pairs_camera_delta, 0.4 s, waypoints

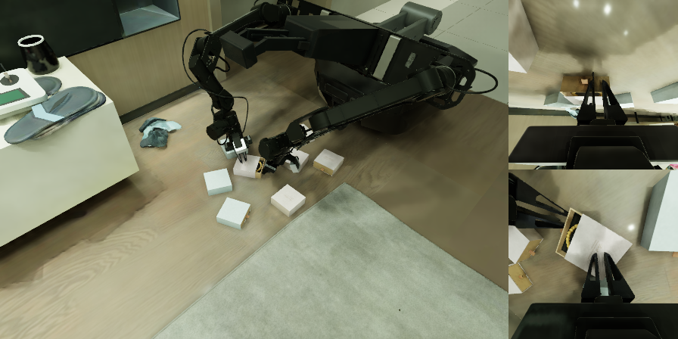R -45 -41 1275, 25 82 51, -95 31 -3, 12. L 39 4 1262, -39 55 73, -25 71 -66, 13. Camera 948, 0 -69 -73

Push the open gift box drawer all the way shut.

R: position x=-1 y=+4 z=+5 rotation rx=-0.3 ry=-0.4 rz=+0.8 grip=+1 | L: position x=-30 y=-5 z=+5 rotation rx=+0.1 ry=-0.3 rz=+0.3 grip=-1
